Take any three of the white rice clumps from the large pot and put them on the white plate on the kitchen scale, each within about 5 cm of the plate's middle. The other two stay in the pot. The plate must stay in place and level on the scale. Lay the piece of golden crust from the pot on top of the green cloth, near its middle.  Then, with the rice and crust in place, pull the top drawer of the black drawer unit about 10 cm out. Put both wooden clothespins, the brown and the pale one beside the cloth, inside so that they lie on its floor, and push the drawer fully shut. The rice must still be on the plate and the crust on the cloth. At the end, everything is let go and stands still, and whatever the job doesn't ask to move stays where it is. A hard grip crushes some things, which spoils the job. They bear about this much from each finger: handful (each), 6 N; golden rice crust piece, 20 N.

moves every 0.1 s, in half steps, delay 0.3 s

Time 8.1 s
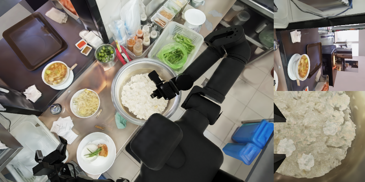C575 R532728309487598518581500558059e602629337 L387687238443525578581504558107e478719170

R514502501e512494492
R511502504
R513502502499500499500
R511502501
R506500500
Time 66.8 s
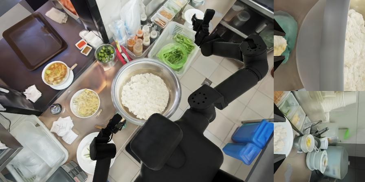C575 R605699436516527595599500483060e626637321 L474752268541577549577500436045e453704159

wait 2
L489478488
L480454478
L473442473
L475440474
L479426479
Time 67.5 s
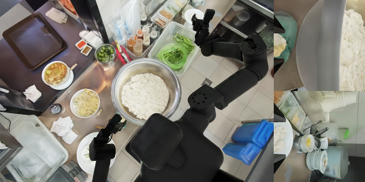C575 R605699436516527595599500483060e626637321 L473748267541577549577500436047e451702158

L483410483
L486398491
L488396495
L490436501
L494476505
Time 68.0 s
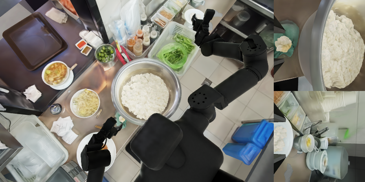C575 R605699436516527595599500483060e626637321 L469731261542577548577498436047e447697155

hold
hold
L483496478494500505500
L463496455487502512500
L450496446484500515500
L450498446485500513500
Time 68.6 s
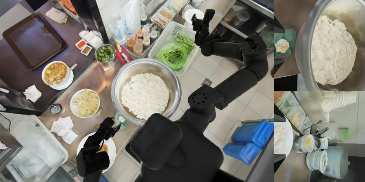C575 R605699436516527595599500483060e626637321 L467721259540578548577500436047e443693156

L452498446486500515500
L452496446485500516500
L452496446485500516505
L451496445485500513505
L453498443485502513500
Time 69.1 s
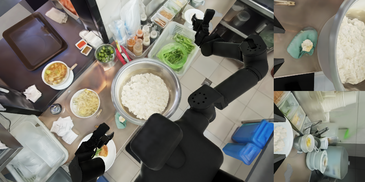C575 R605699436516527595599500483060e626637321 L456720246530588536576500436047e439681148

L451498445484500515500
L451498445484500515500
L452498446485500513500
L453498443484500515500
L451498442484500515500
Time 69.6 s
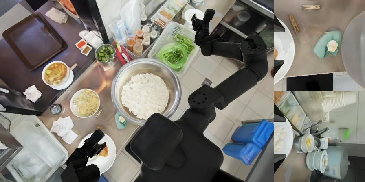C575 R605699436516527595599500483060e626637321 L444719232520595523576500435052e438667140

L454500442485500513505
L453500443484500512505
L451498442482500513500
L454498442484500515500
L459500445485500513500
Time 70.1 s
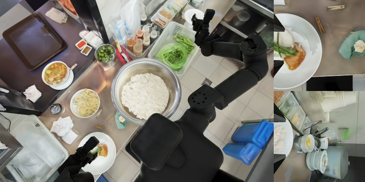C575 R605699436516527595599500483060e626637321 L432719218508599510575501434056e440652134

L465500454487500509500
L473500463488500508500
L484500476493500504500
L490502482494500502500
L486500481496500504500
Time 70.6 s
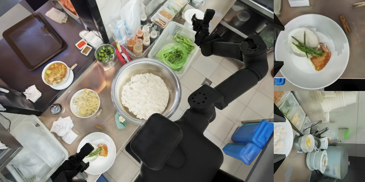C575 R605699436516527595599500483060e626637321 L422718206497600498575501434056e443641131

L487500479496500504500
L487500482
L489500488496500501500
L491500487494500502500
L492500488
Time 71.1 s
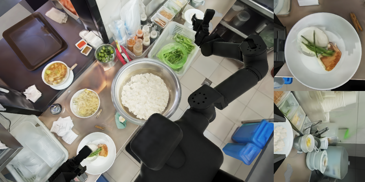C575 R605699436516527595599500483060e626637321 L419718203495600495575501434056e444637130

L491500487497500503500
L492500491
L497500497
hold
hold
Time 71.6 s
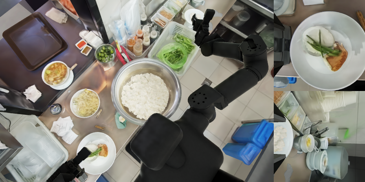C575 R605699436516527595599500483060e626637321 L417718200493599492575500434056e445635130

L487518485499500501500
L475534472497500503500
L471542464
L471542464496498501500
L470538460
L470534460496500501500
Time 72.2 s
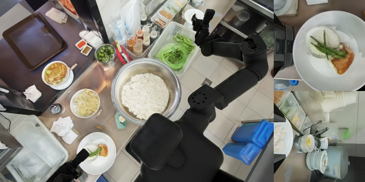C575 R605699436516527595599500483060e626637321 L413723196491599492574501433056e445634130

L475518466
L483506475
L491500487500498500480
L495500494500498500480
L499500496500500500487
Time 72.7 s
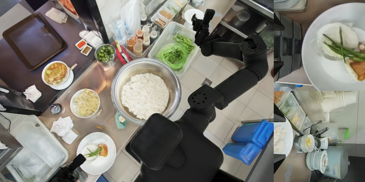C575 R605699436516527595599500483060e626637321 L406729189490599489574500433056e446633129

L499500496500500500492
L497500497499498501492
L499500499499498501492
L507500507
L515500516
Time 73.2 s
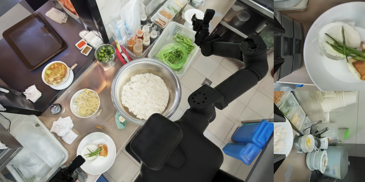C575 R605699436516527595599500483060e626637321 L406729188490599489575500433046e446632129

L530500534
L540500545
L544500552
L544500552
L528500534
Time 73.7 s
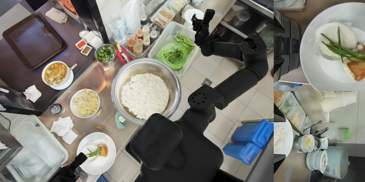C575 R605699436516527595599500483060e626637321 L410729192490599488576500435046e444638130

L525500531
L525500531
L532500536
L520500522
L514500519
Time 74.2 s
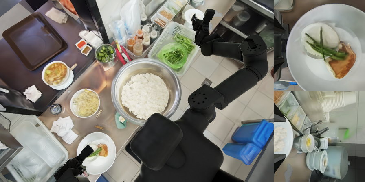C575 R605699436516527595599500483060e626637321 L417729200490599487575500434046e442650132

L513500518
L516500521
L513500518
L512500516
L513500515
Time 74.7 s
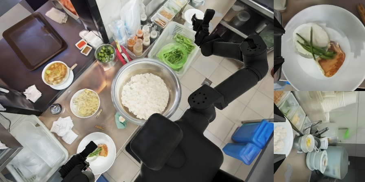C575 R605699436516527595599500483060e626637321 L421729205490599488575500434046e441659134

L513500515
L511500512
L505500509
L502500506
L503500503
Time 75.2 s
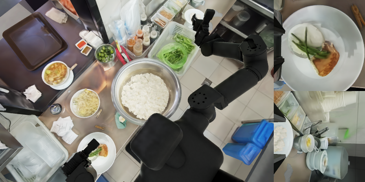C575 R605699436516527595599500483060e626637321 L423729207490599488575500434046e441664135

hold
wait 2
L500500503501500499514
L500500503501500499512
L500498500500500500508
hold
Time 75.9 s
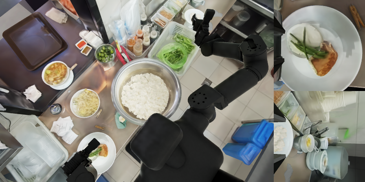C575 R605699436516527595599500483060e626637321 L424730208490599489575500434048e441665135

hold
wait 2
L514498525501498499500
L527494551504494496500
L525506571512488492513
L511514576516484494513e477540558
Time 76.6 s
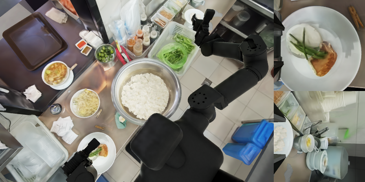C575 R605699436516527595599500483060e626637321 L424729209490599488576500435056e440668138

L505514575516482494517
L504514577516482494511
L507520571516484491515
L508524570516484491510
L507530566510480494510e491526559
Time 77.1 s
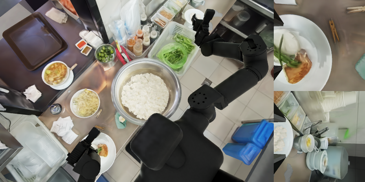C575 R605699436516527595599500483060e626637321 L429732227498600500585501447076e437680151

L509536564507480496506e486518566
L508532557504486499500
L508530546501488499500
L505528536500490500500
L502516520
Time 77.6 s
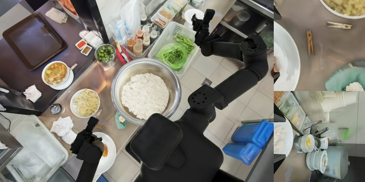C575 R605699436516527595599500483060e626637321 L431740241503600508592501460090e436688164

L503514516500494500500
L503516516500492500500
L508520515500494497500
L502514511
L501510510500496500500
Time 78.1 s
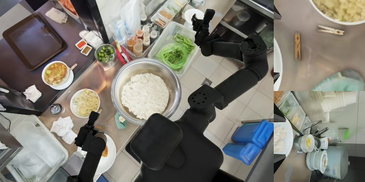C575 R605699436516527595599500483060e626637321 L432745249502600509595501467090e437694173

L501510510
L502512511500496497500
L501512510501494499500
L501506507
L503504503
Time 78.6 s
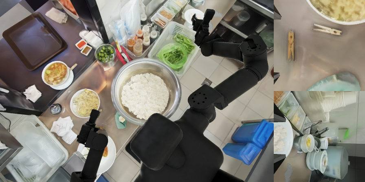C575 R605699436516527595599500483060e626637321 L433748251503600509595500470090e440697175

hold
hold
hold
L497524500494500502500
L497548500487502503500
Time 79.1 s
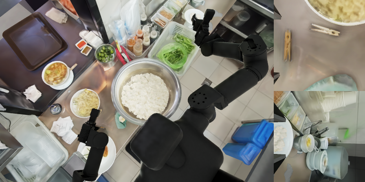C575 R605699436516527595599500483060e626637321 L433749252503599510596500472090e442700178

L503560500484504503500
L503558503486502505500
L504548502491502502500e507508517
L503538500e508508503
L499518501500500500494
L501506499500500500494
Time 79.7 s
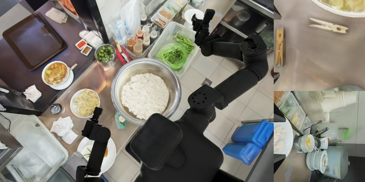C575 R605699436516527595599500483060e626637321 L433762252500600499596500471090e444702182

L500500500500500500488
L500500500500500500488
L500500500500500500488
L500500500500500500488
L500500500500500500494
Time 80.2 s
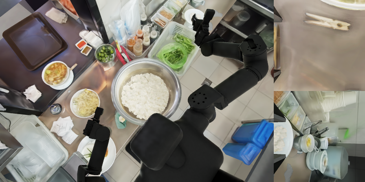C575 R605699436516527595599500483060e626637321 L433764252500600499596500471078e445703182

L500500500500500500494
L500460500506502498494
L500420500512504495504
L492400497520508496500
L486400491526510496500
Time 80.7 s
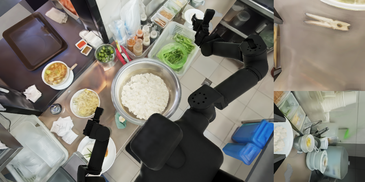C575 R605699436516527595599500483060e626637321 L434762252502600500595498470078e444701180

L486406472522510494500e481460424
L486412457517510495500e481452421
L483444472508506501500
L491482490
hold
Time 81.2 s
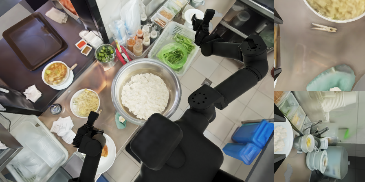C575 R605699436516527595599500483060e626637321 L432738248508598518592499461078e439694168

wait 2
L495480470500508500500
L489462443499514501500
L480452429498514504500
L482454428497516503500e501432419
L480454427497516503500e505422418
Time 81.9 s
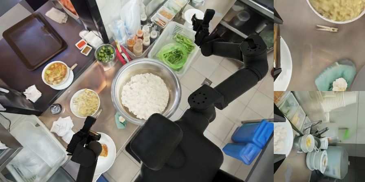C575 R605699436516527595599500483060e626637321 L430732241509598518590500456078e438687158

L474452425498514504500
L473464427498514504500
L473474427497514503500
L484486445496508501500
L478496445491504505500e519452467
